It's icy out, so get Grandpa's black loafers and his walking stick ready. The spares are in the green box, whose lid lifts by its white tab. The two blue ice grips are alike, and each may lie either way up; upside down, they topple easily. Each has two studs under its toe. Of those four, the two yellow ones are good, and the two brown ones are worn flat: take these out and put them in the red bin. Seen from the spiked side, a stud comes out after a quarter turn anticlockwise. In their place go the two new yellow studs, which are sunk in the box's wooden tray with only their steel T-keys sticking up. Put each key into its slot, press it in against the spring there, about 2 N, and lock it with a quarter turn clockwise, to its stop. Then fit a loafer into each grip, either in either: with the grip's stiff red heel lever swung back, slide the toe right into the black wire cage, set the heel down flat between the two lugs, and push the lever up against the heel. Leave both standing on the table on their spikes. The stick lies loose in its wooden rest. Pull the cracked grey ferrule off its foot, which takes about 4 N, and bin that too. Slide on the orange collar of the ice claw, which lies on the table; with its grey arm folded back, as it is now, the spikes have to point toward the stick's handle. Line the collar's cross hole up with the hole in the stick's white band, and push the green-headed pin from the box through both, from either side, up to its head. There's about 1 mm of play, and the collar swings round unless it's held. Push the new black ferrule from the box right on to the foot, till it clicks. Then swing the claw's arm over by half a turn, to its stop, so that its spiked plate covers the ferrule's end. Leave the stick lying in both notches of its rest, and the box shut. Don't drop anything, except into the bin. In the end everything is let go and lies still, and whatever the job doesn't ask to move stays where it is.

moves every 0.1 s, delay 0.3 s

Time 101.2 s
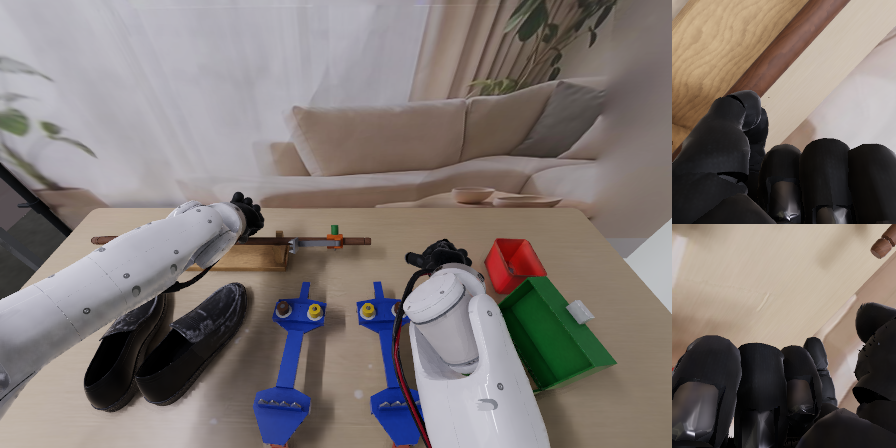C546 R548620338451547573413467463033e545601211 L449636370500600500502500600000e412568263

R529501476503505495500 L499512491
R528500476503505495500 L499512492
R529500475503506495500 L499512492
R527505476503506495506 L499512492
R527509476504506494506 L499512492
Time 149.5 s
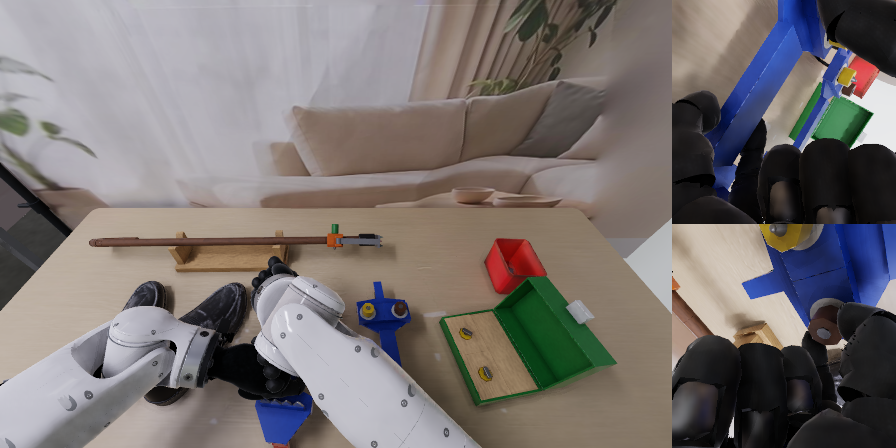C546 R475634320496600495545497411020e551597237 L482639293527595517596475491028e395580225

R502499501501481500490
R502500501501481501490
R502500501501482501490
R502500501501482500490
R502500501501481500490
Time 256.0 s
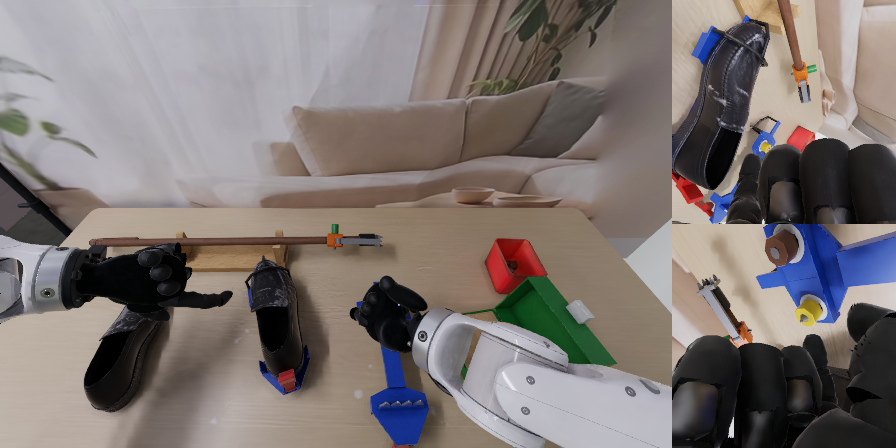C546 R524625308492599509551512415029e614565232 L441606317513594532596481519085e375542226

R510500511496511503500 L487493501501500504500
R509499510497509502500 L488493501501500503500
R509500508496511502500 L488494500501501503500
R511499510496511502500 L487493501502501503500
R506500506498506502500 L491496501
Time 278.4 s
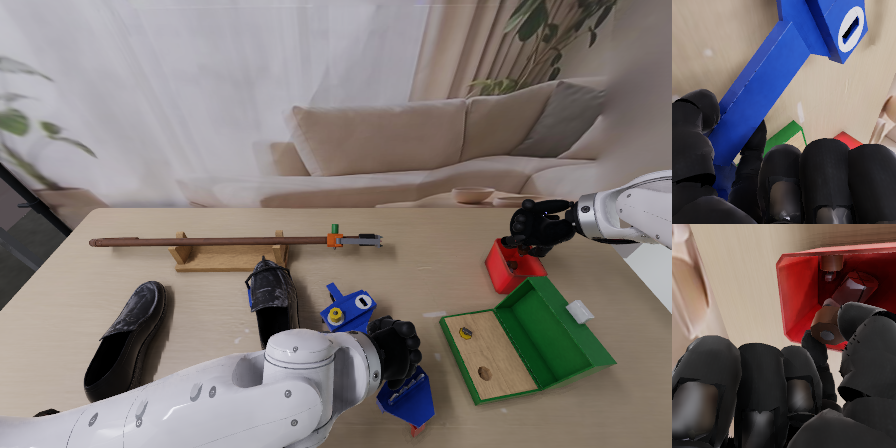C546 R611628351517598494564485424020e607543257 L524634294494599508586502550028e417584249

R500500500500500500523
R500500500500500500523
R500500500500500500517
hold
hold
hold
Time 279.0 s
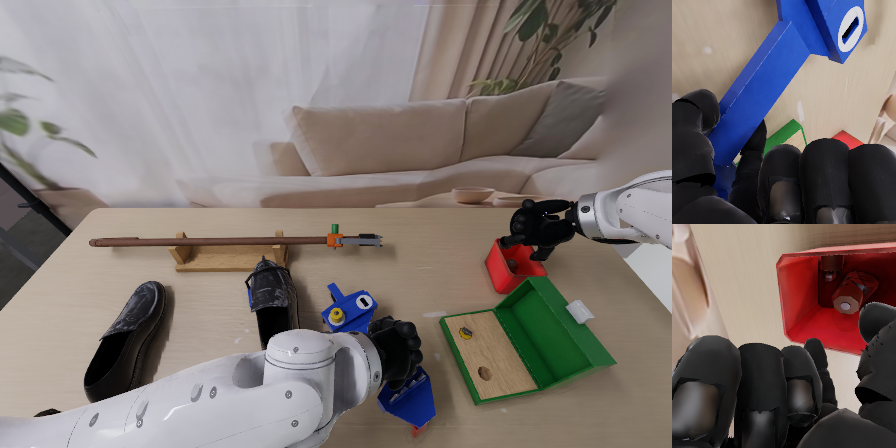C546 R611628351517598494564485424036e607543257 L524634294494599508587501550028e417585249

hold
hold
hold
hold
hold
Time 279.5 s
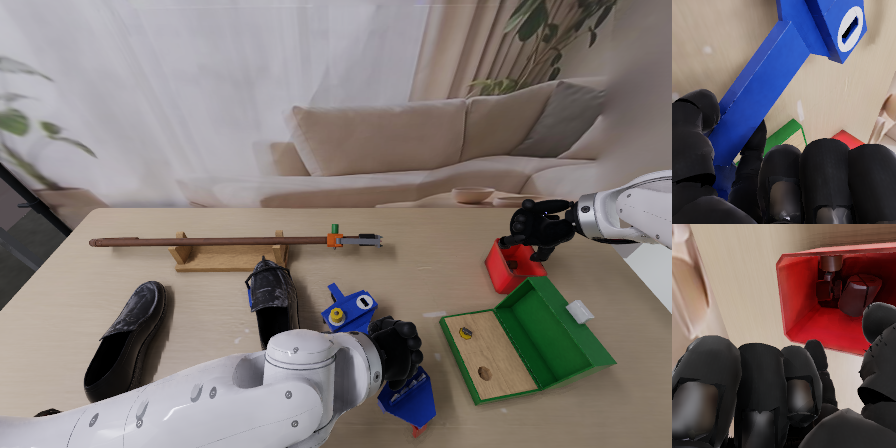C546 R611628351517598494564485424037e607543257 L524634294494600508587501550028e417585249

L500504500501500500490
L499508501502500501490
L498511500
L499509500501500501490
L499507500
L499508500
L499509501
L499506501
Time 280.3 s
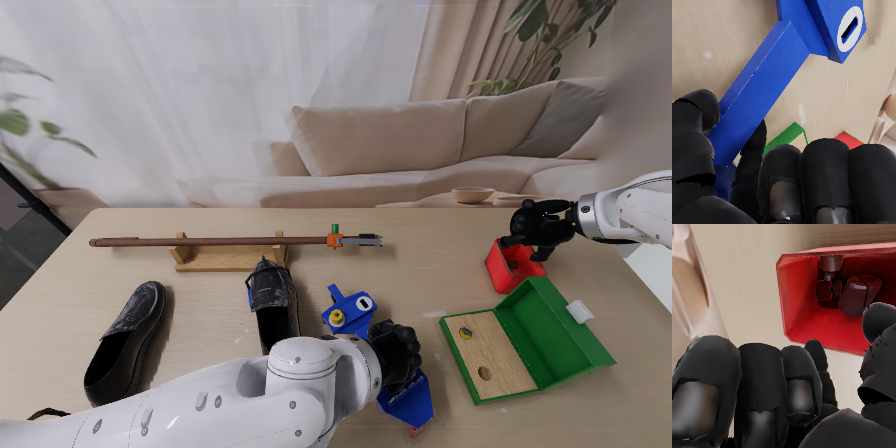C546 R611628351517598494564485424037e607543257 L524637294493599511587500550028e418585249

L500503500
hold
hold
hold
hold
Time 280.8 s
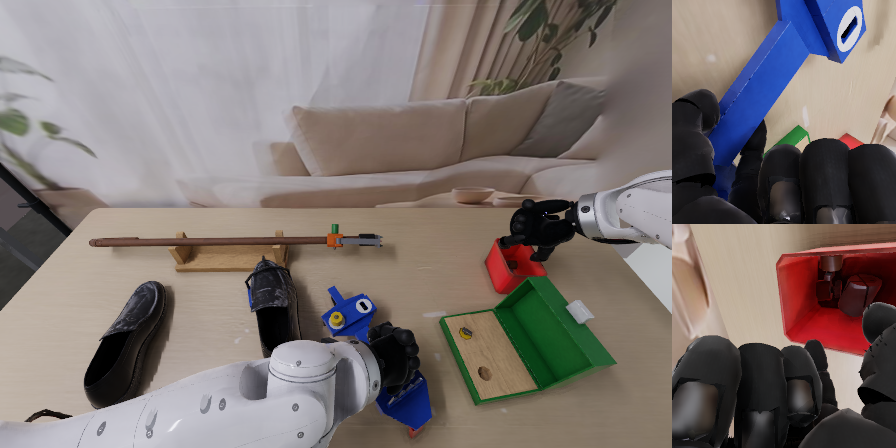C546 R611628351517598494564485424037e607543257 L524639295493599511587501550028e418585248

L499501500500500501519
L499500500500500501519
L499500500500500501515
hold
hold
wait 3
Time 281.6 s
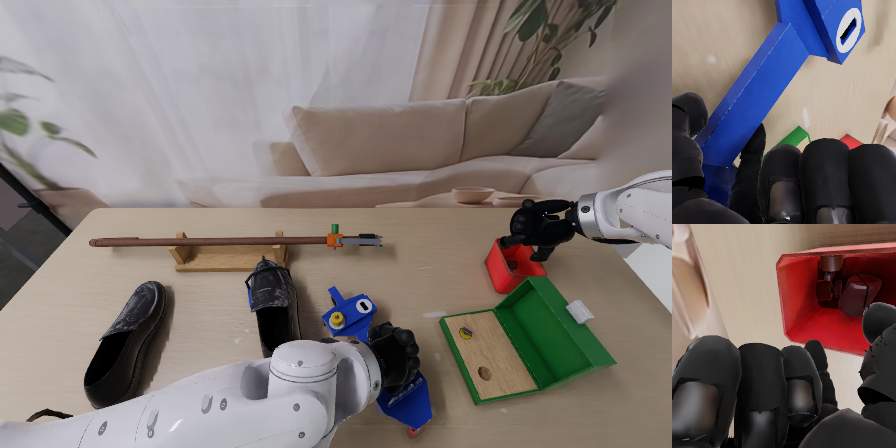C546 R611628351517598494564485424037e608543256 L524639295492599511587501550039e418585249

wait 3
R486493502502499498500 L501493499
R473486503504499496500 L501485498
R462493504506499498496 L502483500
R461505503506499498500 L501486501
R462514500505500497500 L500488500
R475509500503500499500 L500491500
R474508498504501500485 L500491501
R471508499507504499485 L499490501
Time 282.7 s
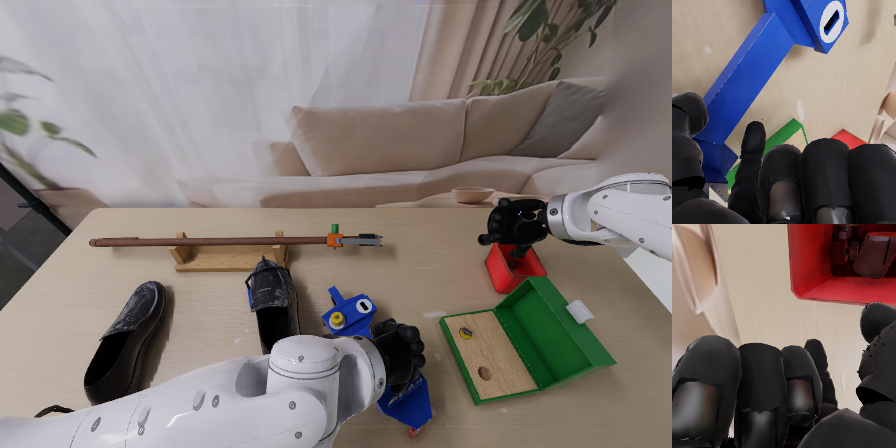C546 R598627354523597502562486423036e611542252 L525634294492599511587502550039e418585249

R461511496507504500494 L500488501
R474508496504502500500 L500492501
R474505494504506502500 L500490500
R469503493507512502500 L500487499
R468504490506509503500 L501487500
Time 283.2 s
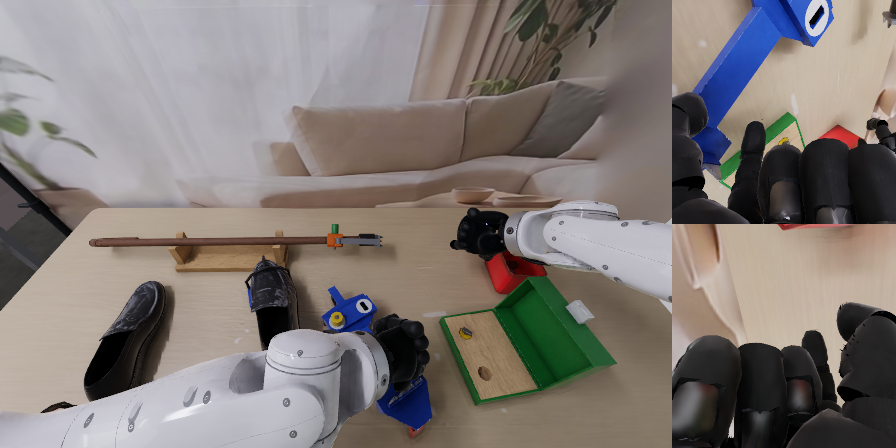C546 R584632354526596510558493419020e612545251 L525629293492599511587502550039e418584250

R473502486504510504500 L501493501
R479500484505516505500 L501498501
R480499479504517506500e502513492
R485500476503517506500
R491499476502518506500
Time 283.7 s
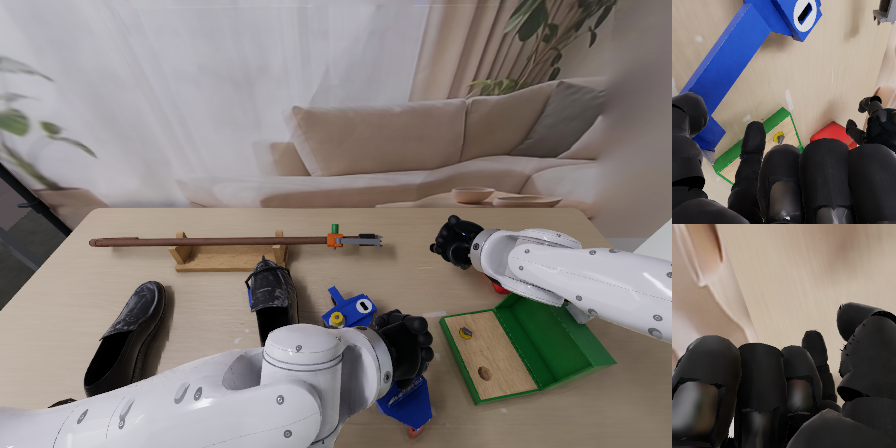C546 R572633350525596515540504409020e612548250 L525625293492599511587502550039e418584251

R494500475501518507500
R498502473500518507500
R501503472499518507500
R502505470498517508500
R503505470498517508500
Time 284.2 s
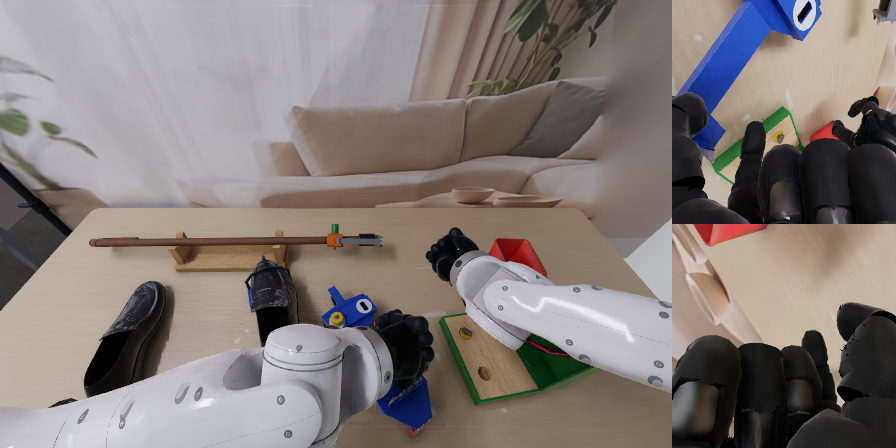C546 R567633338518598512504512401020e612553246 L525625293492599511587501550039e418584251

R504508471497516507500
R503509474497513506500
R504508479498511505500
R502504488499506503500e501509491
R502503490499505502500e501510490
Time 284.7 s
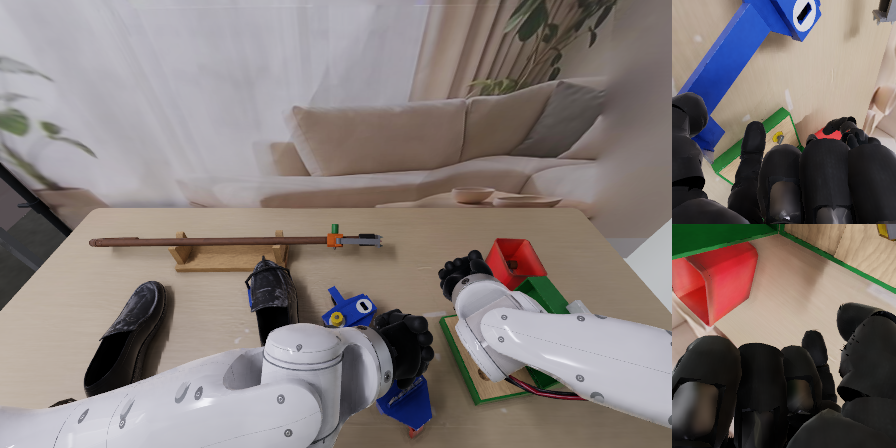C546 R569636324508600505474507404020e613556243 L525625293492599511587501550039e418584251

R502504489498506503500
R502504489498506503500
R502503492499504502500
R502503492499504502500
R502503492499504502500e501509491
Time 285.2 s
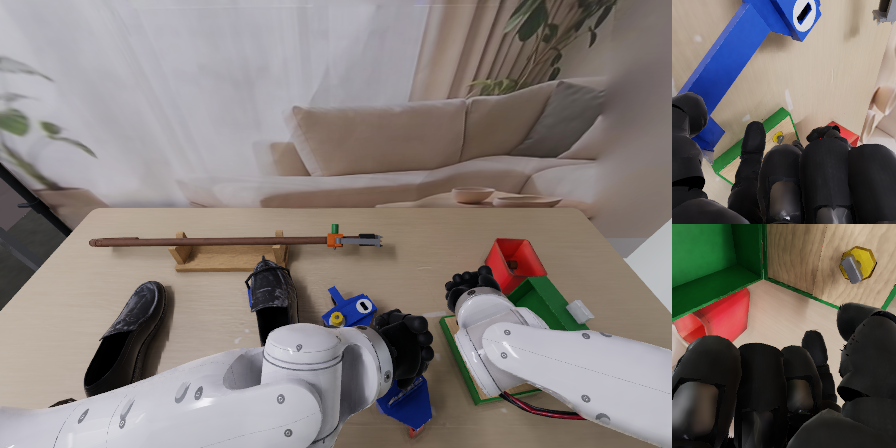C546 R570638318504600502463503407020e614559240 L525625293492599511587501550039e418584251

R502502493499504501500e500510489
R501503492499504502500
R499502495
hold
hold
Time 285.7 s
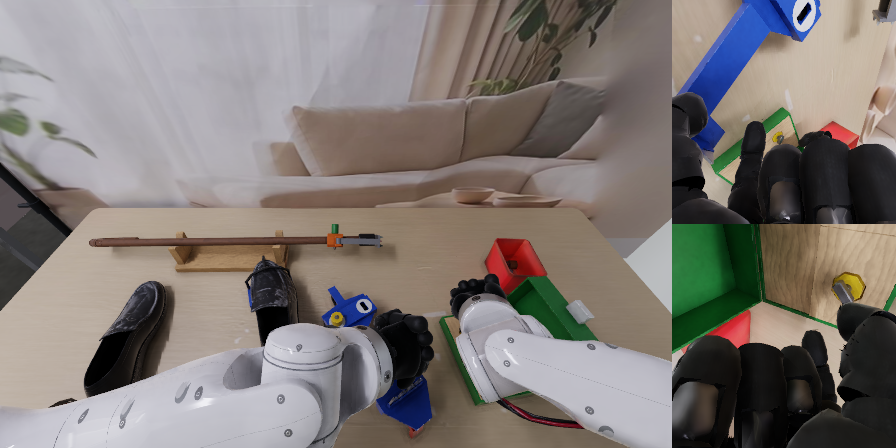C546 R571640315502600500457501410020e614561237 L525625293492599511587501550039e418584251

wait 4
R501506500
R501512500
R501514499
R501512499e496513492
R501509499e497513491
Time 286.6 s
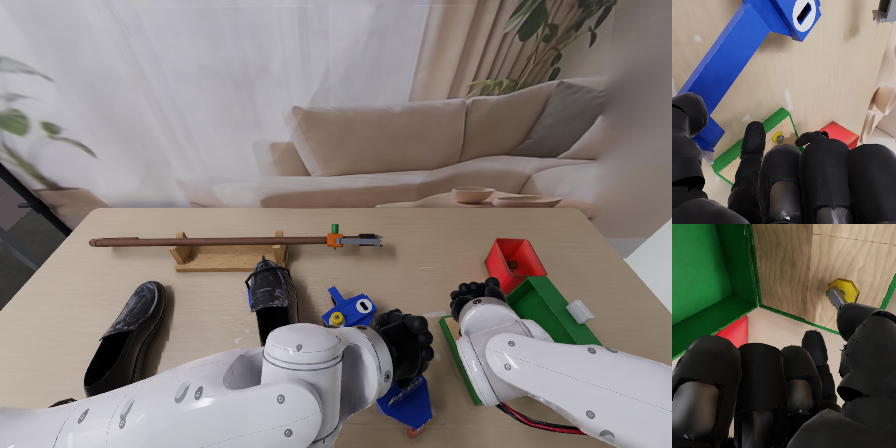C546 R571642314500600501457501410020e614563236 L525625293492599511587501550039e418584251

R500508498
R500507500
R500508500
R500506500e497510493
R499504500500500500492e497510492
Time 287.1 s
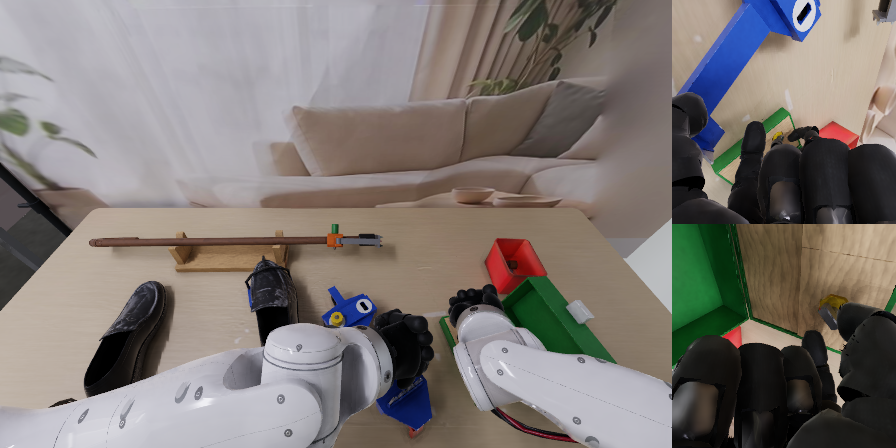C546 R571646313500600500456501410020e612567233 L525625293492599511587501550039e418584251

R499503500500501501492
R500503500500500500494
R500503500
R500502500500500500492e498506495
R500502500500500500493e498506495
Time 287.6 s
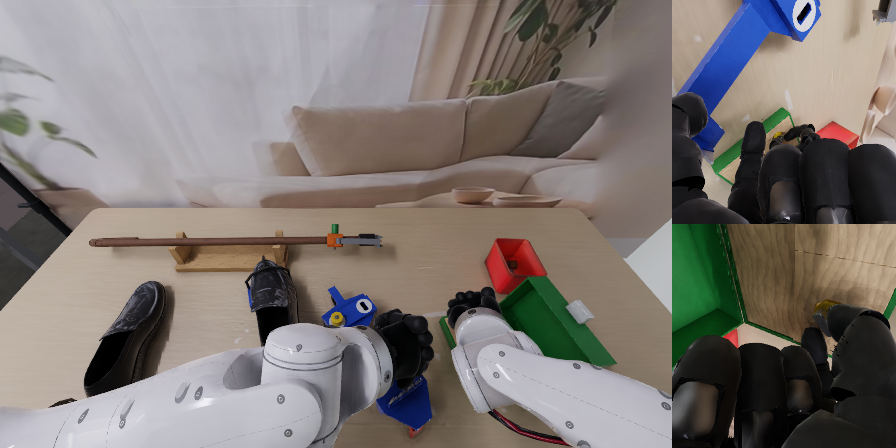C546 R571648313500600501456501410010e611570232 L525625293492599511587501550039e418584251

R500501499
hold
hold
hold
hold
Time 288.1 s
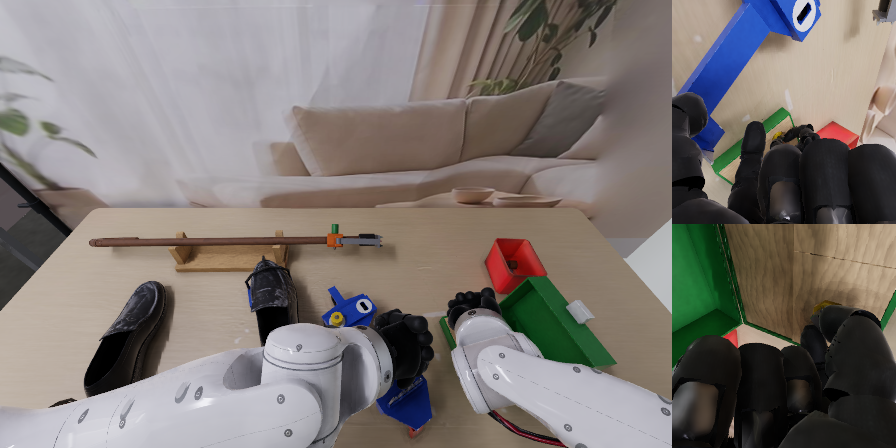C546 R571648313500600501456501410006e611571230 L525625293492599511587501550039e418583251

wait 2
R500495500 L498485502496498496500
R500490500 L495470504493497493500
R500488501 L494468507494497493500
R500486502 L494468507494497493500
R500485502e501502494 L494466505493497493500
R500486502e500504492 L494468506495497493500
R494476502502499502497 L494463507493497492500
R489464504504498503497 L492457507490496491500
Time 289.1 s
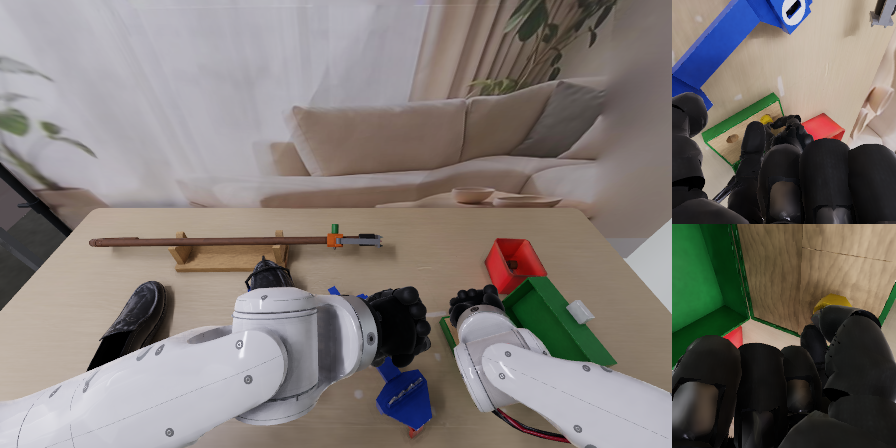C546 R571643313501600501456501410006e612569230 L523610294505600496584498554039e415581252

R477461509510496507497 L491450511491495490500
R467467511515494510497 L491451510491495490500e498495504
R462473509515493511497e496513484 L491453510491495489500e500496504
R463474509515493511497e493518483 L492453509490496489500
R462474509515493512497 L489458511490496489500
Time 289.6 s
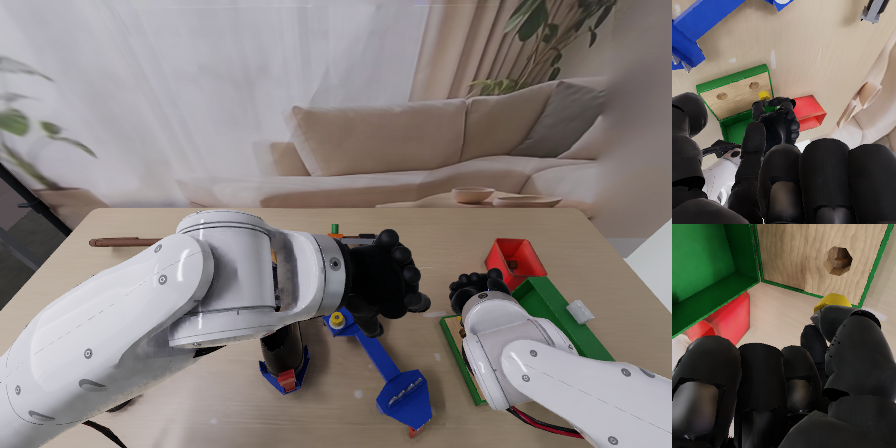C546 R565631315494599510460506409006e613568228 L521592296519596481581496559039e413578254

R462474509515493511497 L486462515490495490500
R462474509515494511497 L482470517489495490500
R462474509515494512497e483523486 L480474519490495490500
R466476509514494511497e482524484 L479483520491495491500
R471479508512495510497 L480487519491496491500
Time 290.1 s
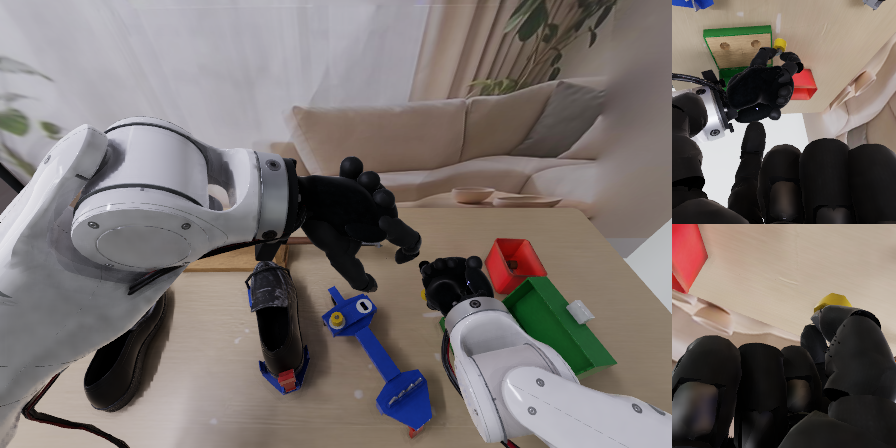C546 R543617321471589536470527409006e609576221 L516569301541583463575493566039e411575256

R479484507509497507497 L483492515492497493500
R478484507510496507497 L482495516493496494500
R474481508512495508497e481517493 L480496518492496493500
R477485506509496507497e481516493 L481498517492497494500
R478485507509497507497 L480500518492497493500
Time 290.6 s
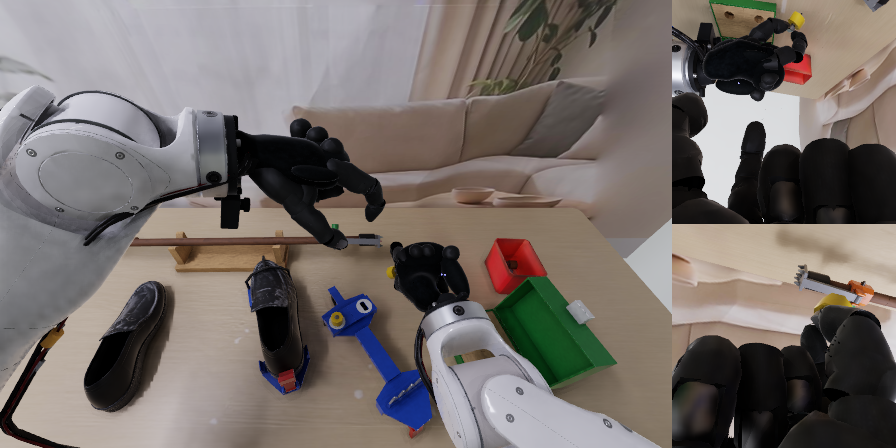C546 R528606325454573550473542413006e602585217 L507562309555570454569493572039e408574255

R475481509511496508497 L477501519492497492500
R477484507510496507497 L479502518493496494500
R477484507510496507497 L479501519492496494500
R473482507511495508497 L477500520491497492500
R476484507509495507497 L478502519493497493500
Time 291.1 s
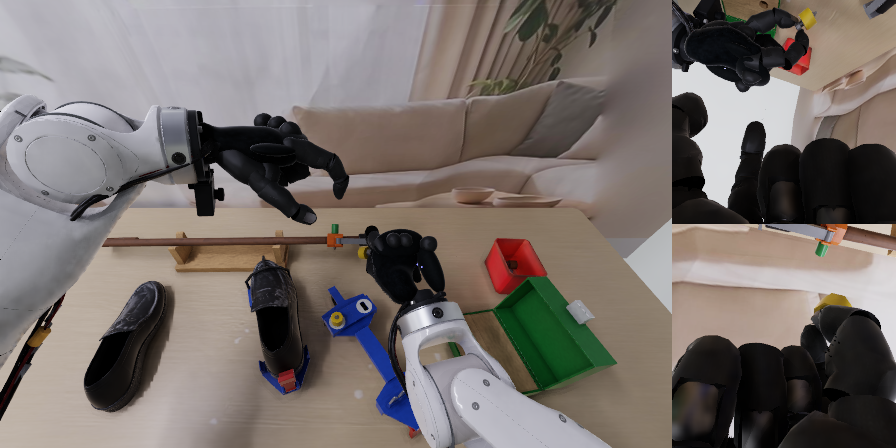C546 R516598329441556558473554420006e593591217 L497561319565555449564495576039e407574253

R476485507509496507497 L479502518493497494496
R474481508511496508497 L478501519491497493500
R476484507510496507497 L479501518492497494500
R476485508510496506497 L480500518493497493500
R473482508511495507497 L478500520492497492500
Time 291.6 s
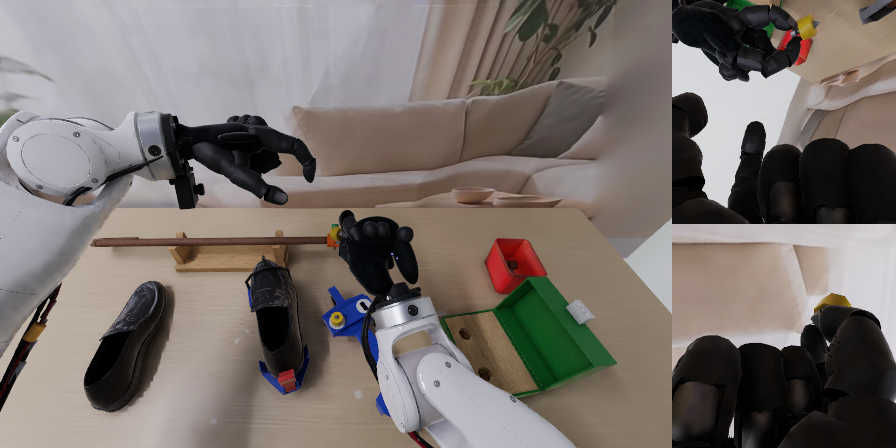C546 R503589332430537561472565429006e583595220 L487561328574538445560498580039e406574253

R476484507509495507497 L480502518493497493500
R476485508509496507497 L480506519493497493500
R475484508510496507497 L479510518493498493500
R476484507509496507497 L480512518493498494500
R488492505505498504497 L489506511496498497500
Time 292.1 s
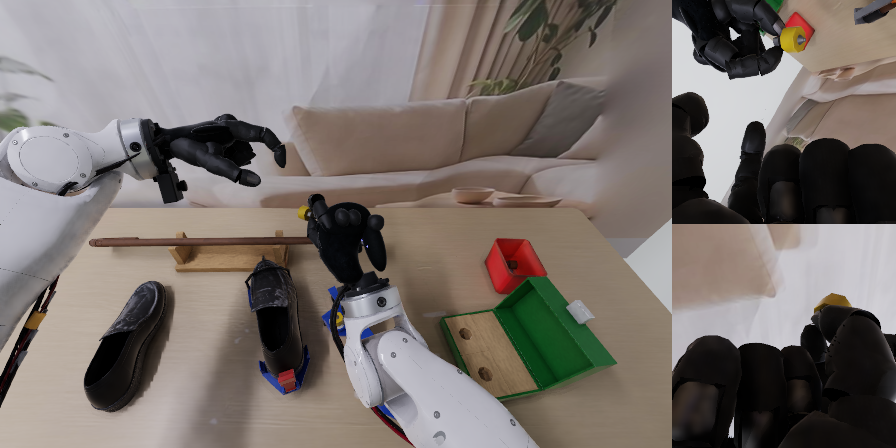C546 R491581336422517560469573439006e573598226 L477562337581521445556501583039e407573255

R490493504504498503497 L492506508497499498500
R489492503505498503497 L491507507498499497500
R488490503505498503497 L491509508497499497500
R490493503504498503497 L493507506498500498500
R492494503504499502497 L495505505498500499500
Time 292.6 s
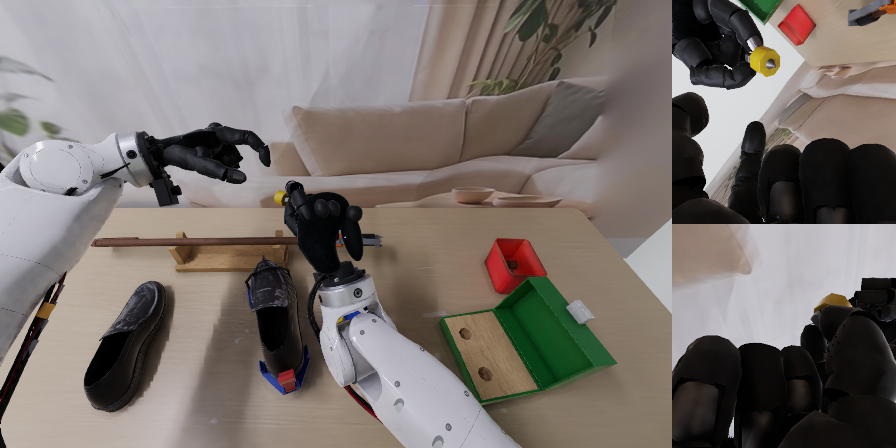C546 R482575338418504557466577446006e564598232 L470567343583511446554504584039e409572258

R494495502503499502497 L496505504
R494495502503499502497 L497505503499500499500
R494495502503499502497 L497504503499500498500
R494495502502499502497 L496504503498500498500
R496496501 L497503503
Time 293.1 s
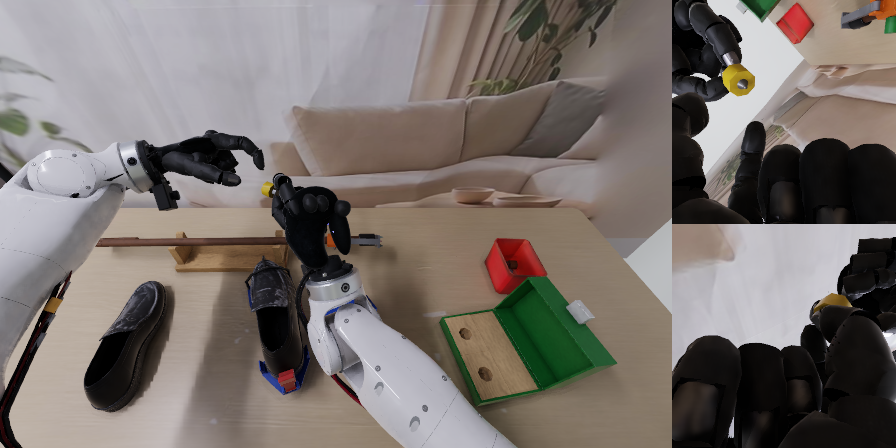C546 R479573339417498555464578449006e559597235 L468570346584508446553505584039e411571260

R498497500
R500498500
R500498500
R500498500
hold
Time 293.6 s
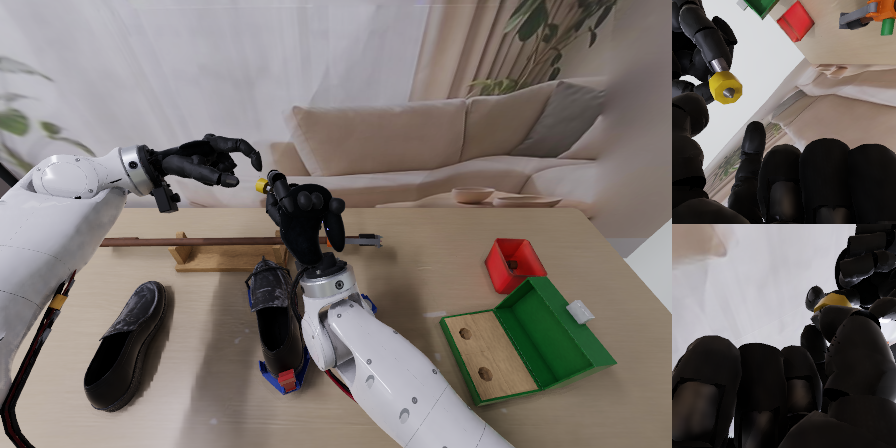C546 R477572339416495554463579450006e557597236 L466571347584505447553506585039e412570261

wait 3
L507500497
L512500494501501499500
L513502493501502499500
L511502495
L509501496501501499500
L506501497
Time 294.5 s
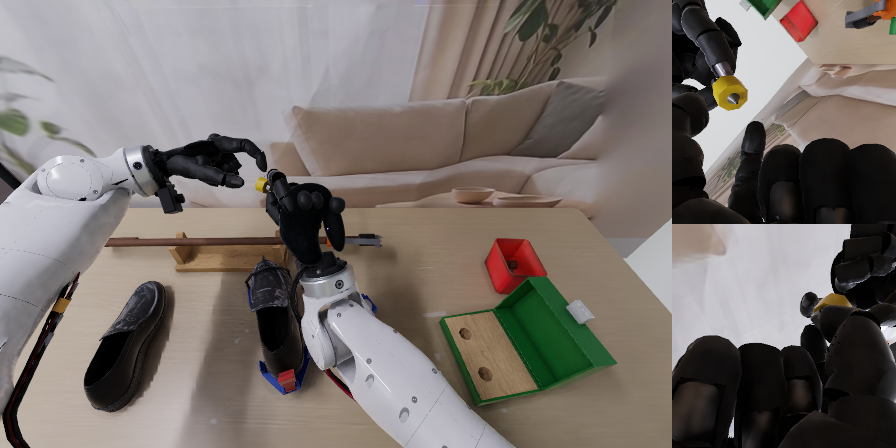C546 R477571339416495554463579451006e557597236 L470571345584504445555505584039e412571260

L505501497
L506501497
L507501496
L505501496
L503501498500500500463
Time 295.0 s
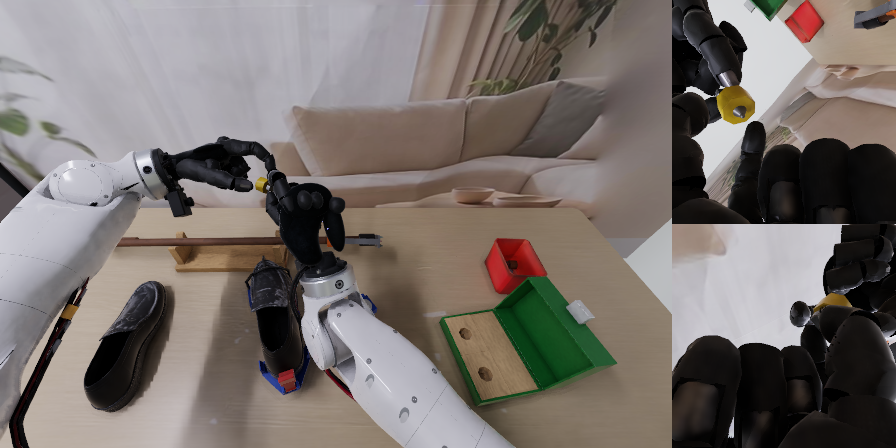C546 R477571339416495554463579451006e557597236 L473571344583504444555503583039e413573259

L500502500500500500463
L499502500500500500484
L499501500499500500484
L499501500499500501484
hold
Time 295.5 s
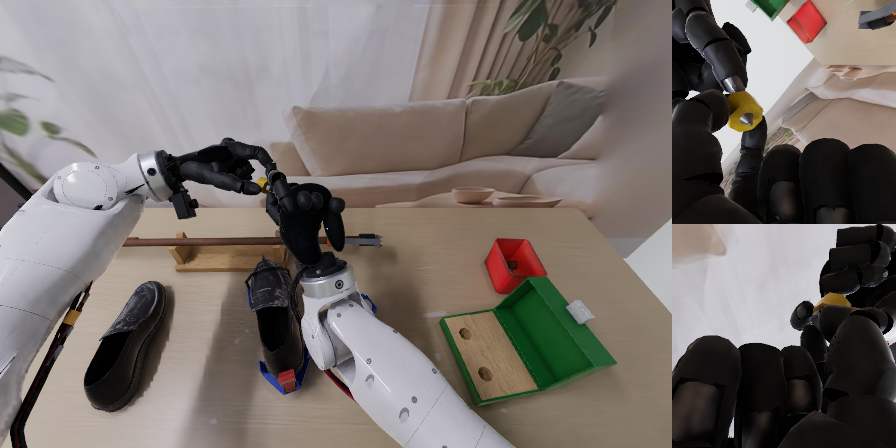C546 R477572339416495554463579450006e557597236 L475571343583504444556503583019e413574258

hold
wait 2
R500500500501500500520
R500500500501500500520
R500499500500500500511
hold
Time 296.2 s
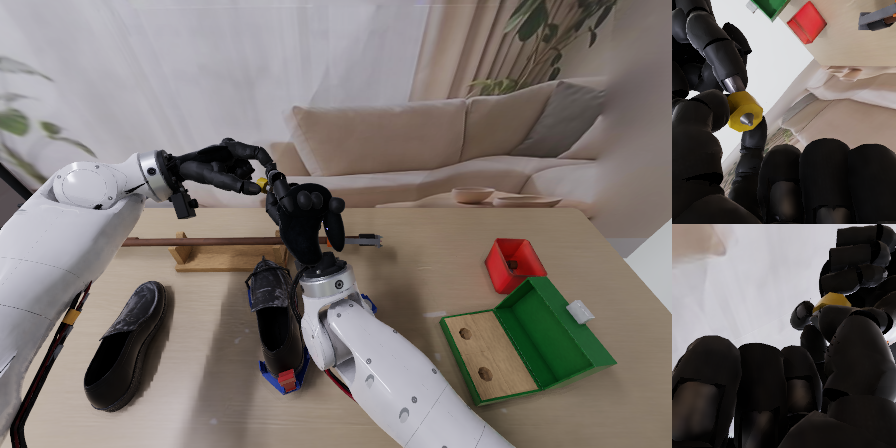C546 R477572339416495554463579451008e557597237 L475571343583504444556504583019e413574258

hold
hold
hold
hold
hold
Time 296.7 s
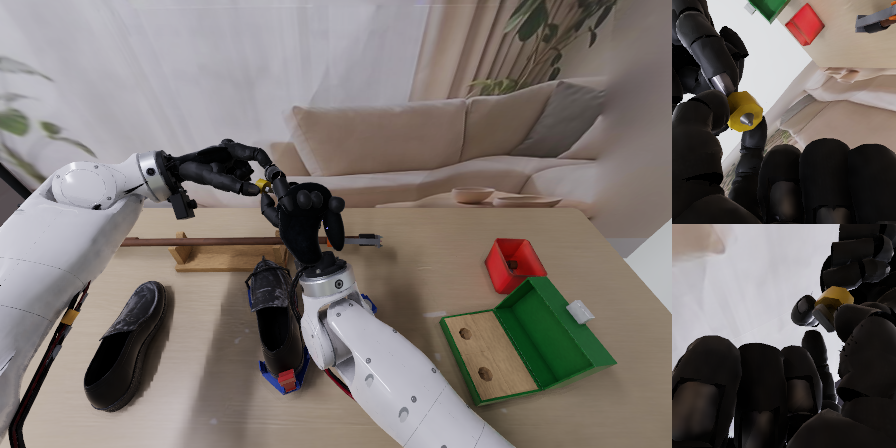C546 R477571339416494554463579451019e558597236 L475572343583504444556504583019e413574258

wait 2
R512503492501499498500
R525505484501498497500
R525506484501498497500
R518508486503495492500
R515513486506491487500
R516517487506490484505
R514517487506490484505
R512516487506490485500
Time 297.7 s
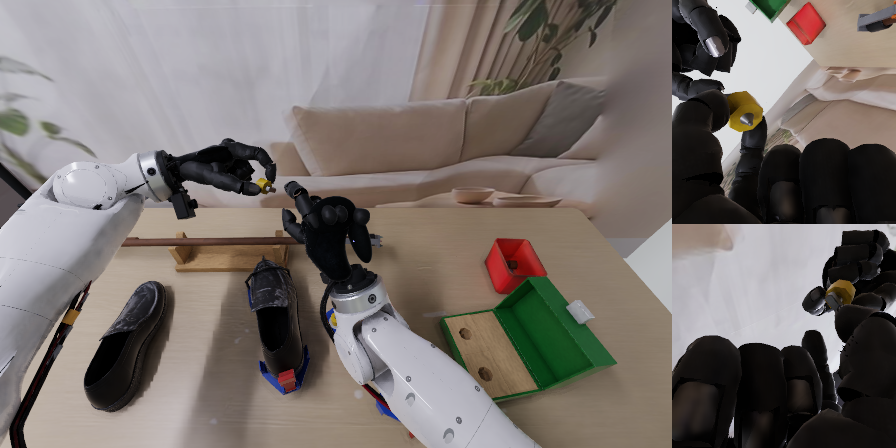C546 R487576332412503547477585452019e572596232 L475572343583504444556504583019e413574258

R512516487506491485500
R513516487507491484500
R513516487507490484500
R513516488506490485505 L508509497503499507490
R513517488506490485505 L517518493506498514490
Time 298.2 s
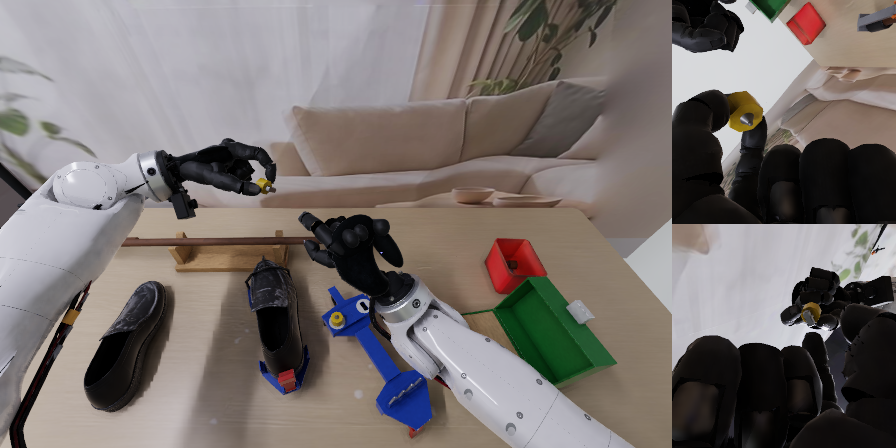C546 R493586325409525533511591460023e588589233 L475572343583504444556504583019e412574258

R514518488506490484500 L522522489506498517490
R514518489506491484500 L521522488506498518490
R514517489506491484500 L521521488506498518490
R513518488506490484500 L522520488506498517490
R513517488506490485505 L522521488507498517490
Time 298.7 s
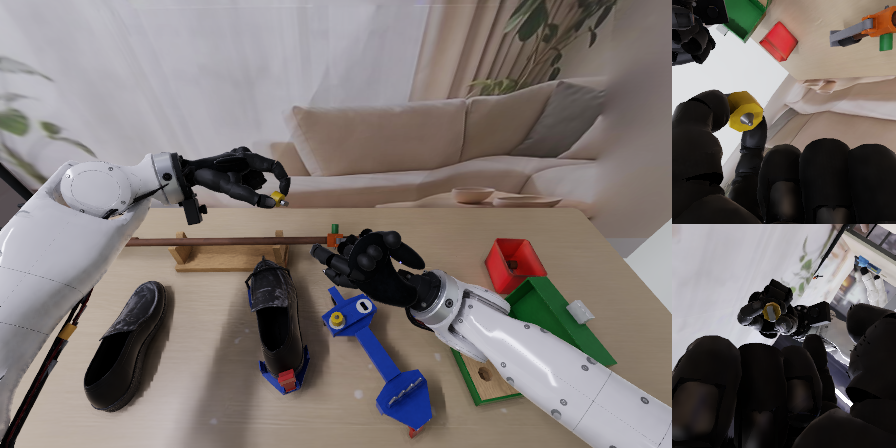C546 R499594319414545522539588473027e598582235 L481579341582525449551508586019e411576255

R513517488505491485505 L522521488507498517490
R514517488505491484500 L522521487506498517490
R513516487506490484500 L523521487506499517490
R512515487506490485500 L523521488506499517490
R512515487506490485500 L524521487505498517490
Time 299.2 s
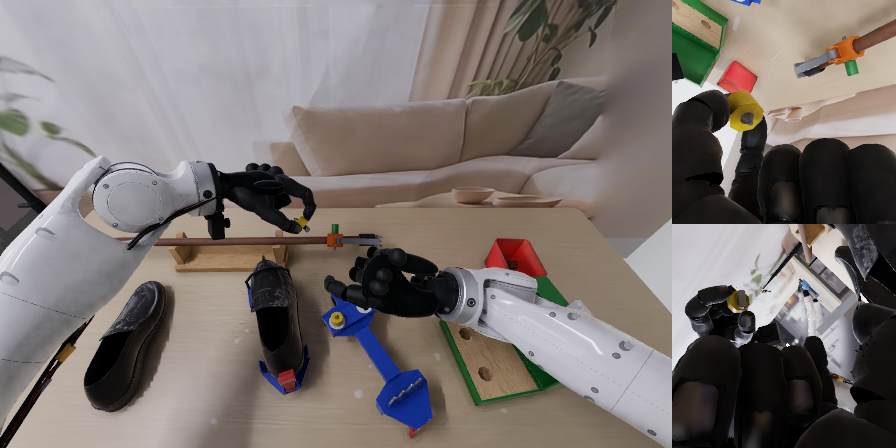C546 R507605311429569513568572491031e605574238 L491591336570559459542513590019e410578251

R512516487506490485505 L525520487506498517490
R512516488506490485505 L525519487506499517490
R512516487505490485500 L525520487506499517490
R512515487505490485500 L525520488506499517490
R512515487506490485500 L525521487505499517490
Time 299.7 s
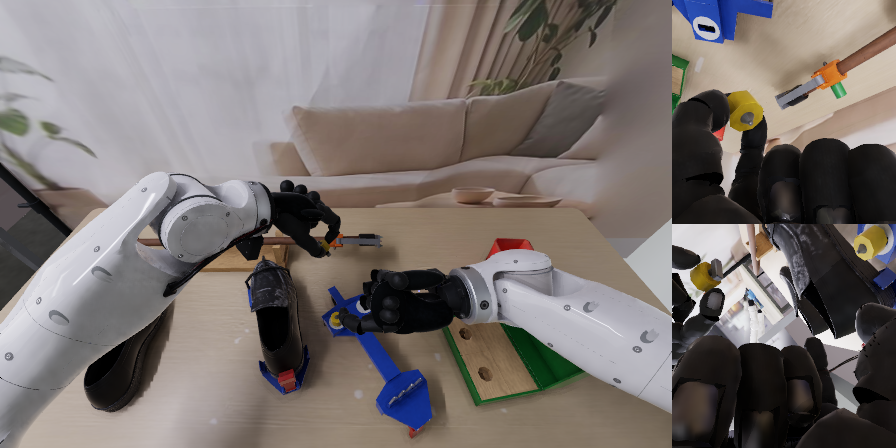C546 R513614305449585510586550512035e609567240 L501603331549582471532514594019e414579253

R512516487506490485500 L525521488505499518490
R511516486506490485505 L525521488506498518490
R511516486506490485505 L524522488506498517490
R510514487505491486500 L521523488504499515490
R509511490504493488500 L517522491503499513490
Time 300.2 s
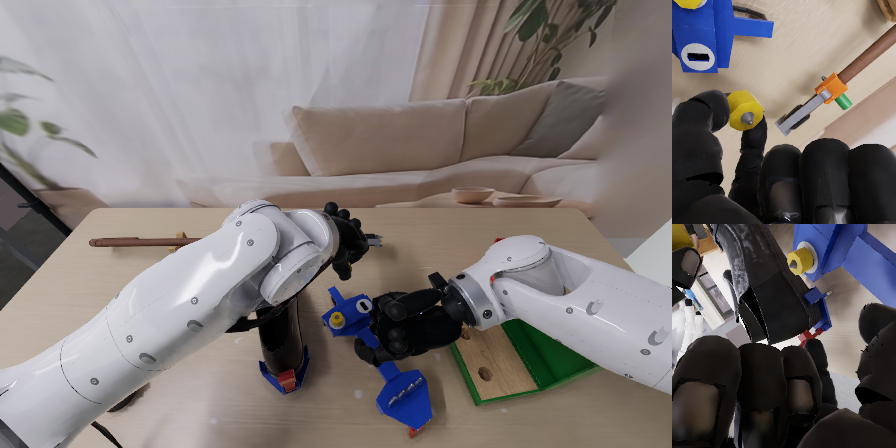C546 R520622299470595512592525529036e610563242 L511612327524595482524512596019e423580258

R507509492503494491500 L512518494503499510490
R504505495502496495500 L508512496502499506490
R501502497 L503511498
R500500499 L501511499
L500511499
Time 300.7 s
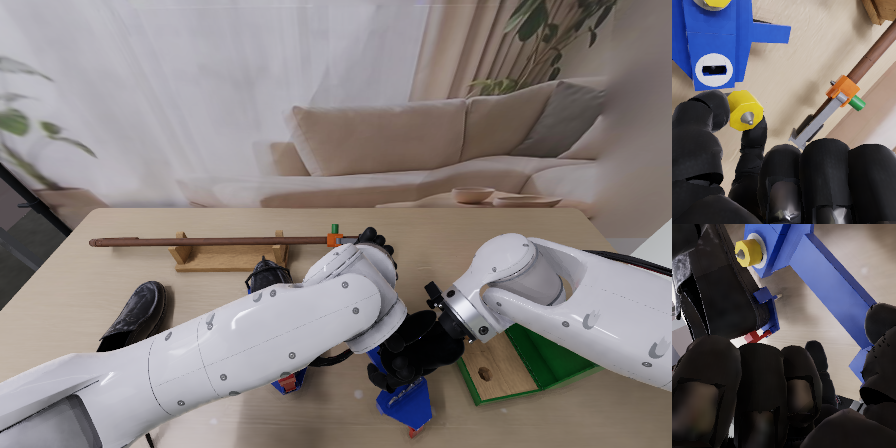C546 R524629294489598517590503543039e611560244 L519622323502600491519509598019e435580261

L501510498
L501509499
L501509499
L500509499
L500507499500500501490
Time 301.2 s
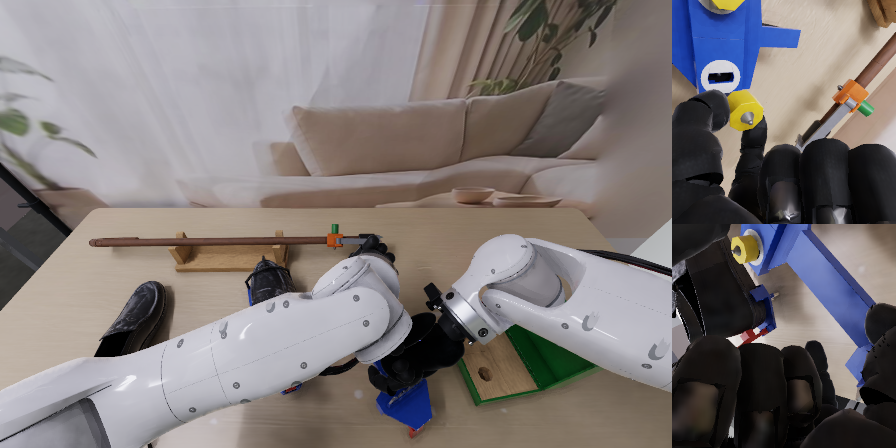C546 R524629293489598517590502543039e611560244 L519626323501600491519508598019e437581260

L500504499
L501502499
hold
hold
hold
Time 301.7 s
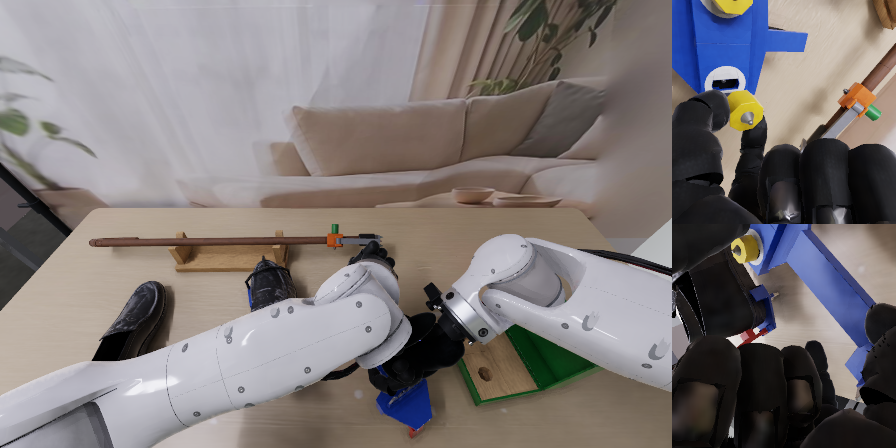C546 R524629293489598517590502543039e611560244 L520629322501600491519508598019e437582260

hold
R499507502
R498513503500500499500
R497515503
R498513502
R499511502500500499500
R499507501
R498506501
R499507502
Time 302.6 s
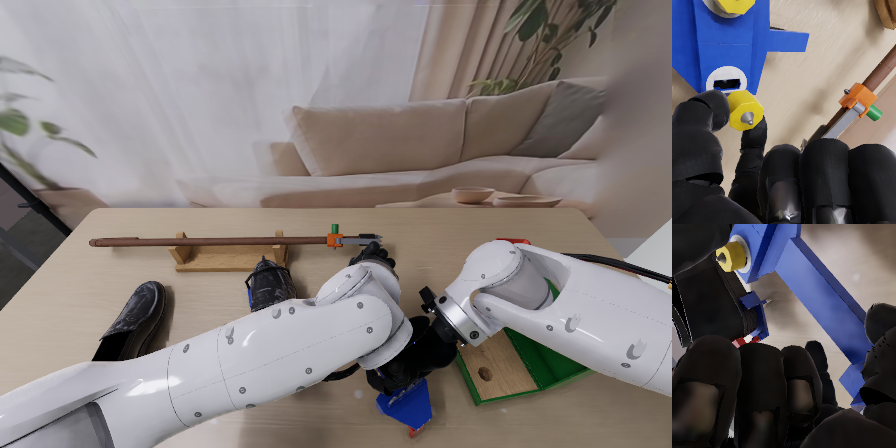C546 R524635294491598517590501544039e609562245 L520629322501600491519509598019e437582260

R498508502
R498508502
R499505501500500500460
R499502500500500500460
R499501500501500500477
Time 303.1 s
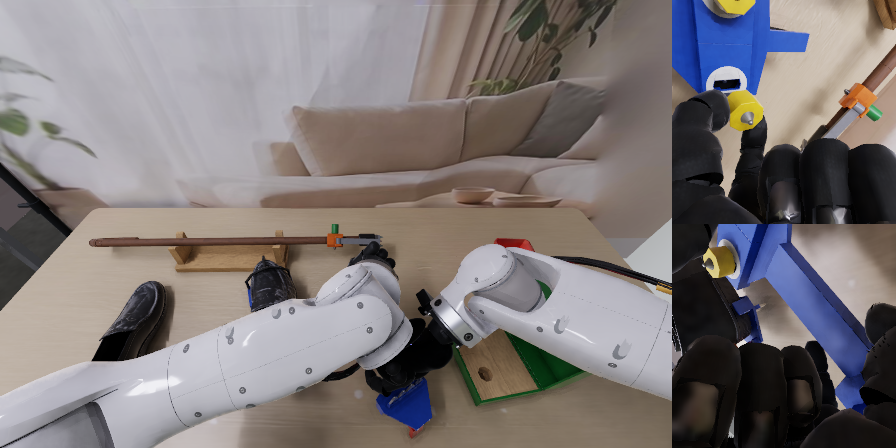C546 R523638295491598517590500544039e608563246 L520629322501600491519509598019e437582260

R499501500501500501477
R499501500500500501477
hold
hold
hold
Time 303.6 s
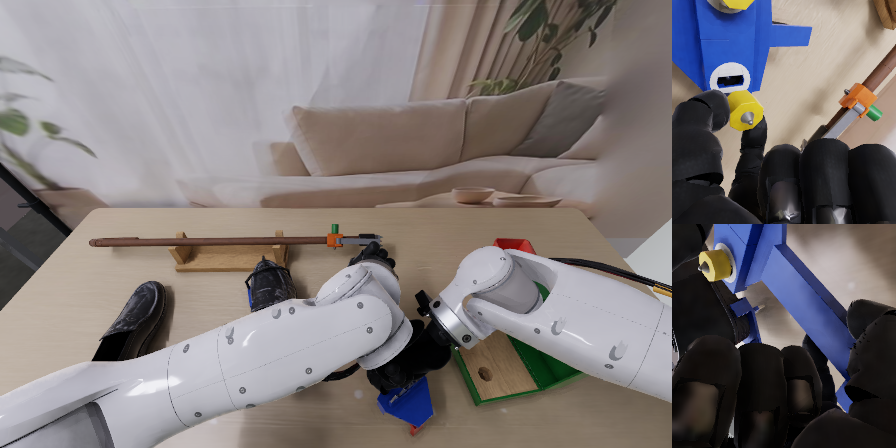C546 R523638295491598518590500544026e607563246 L520629322501600491519509598019e437582260

hold
L499503500501498500490
L498505500502497500490
L498508499502497501490
L497508499502497501490
L498506499502497500490
L499503499
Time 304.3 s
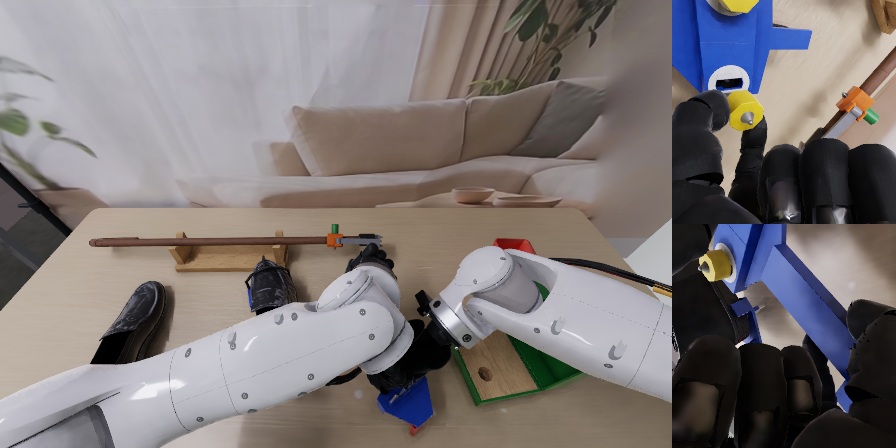C546 R523638295491598517590500544026e607563246 L519630323500600494515506599019e437583259

hold
hold
hold
L500503500499501499490
L500506500498502497490
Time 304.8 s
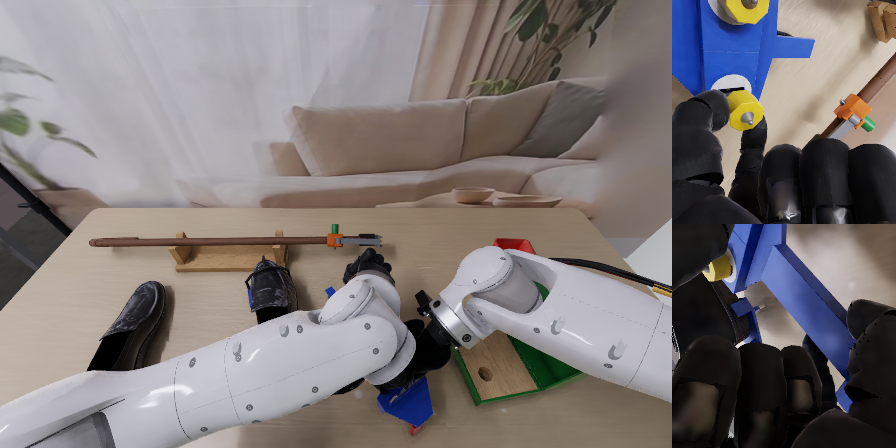C546 R523638295491598517590501544026e607563246 L518632322501600496513504599019e438584258

L498508501498502498490
L497508501
L500500500
L500500500
hold
hold
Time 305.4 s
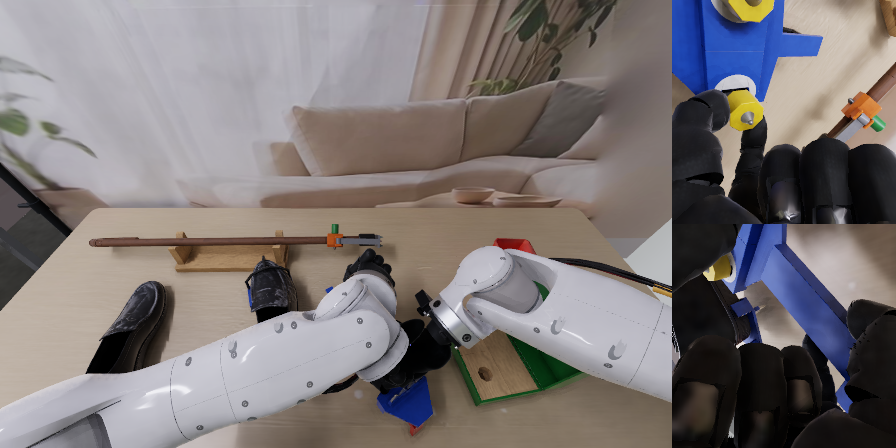C546 R523638295491598517590501544026e607563246 L519633322503600494515506599019e437584258

hold
L500499500499502499490
L499498500497503499490
L499499500497502499490
L499501500
L499505500
